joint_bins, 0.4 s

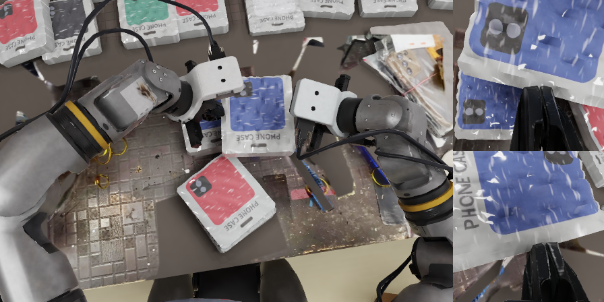R joints -44 -53 20 -6 13 35 63, 344 -110 117, 39 59 -71, 92 -26 29, 0. L joints -101 44 -87 16 -70 45 -40, 343 3 112, 14 -55 -82, -97 -26 1, 0. Camera 101 -3 674, 30 0 -95, -1 -100 0

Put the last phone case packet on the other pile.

110 146 142 152 121 118 130 0 132 140 126 128 130 125 127 0
